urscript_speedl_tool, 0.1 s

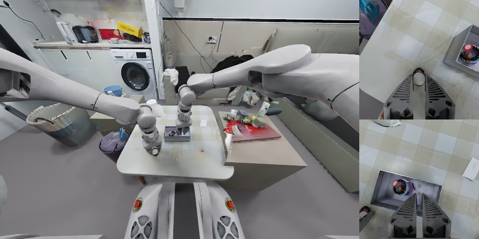R 22 559 486, -3 99 12, 97 0 25, 17. L -160 586 357, -6 99 12, 90 0 43, 40. Base. Camera 603, 0 66 75, 100 0 0

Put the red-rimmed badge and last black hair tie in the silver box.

speedl(in_tool([0.018, 0.000, -0.148, 0.00, 0.00, 0.00]), a=5) # right
rq_move(219) # right
speedl(in_tool([0.000, 0.000, 0.000, 0.00, 0.00, 0.00]), a=5) # left
rq_move(182) # left
set_base([0.000, 0.000, 0.00])
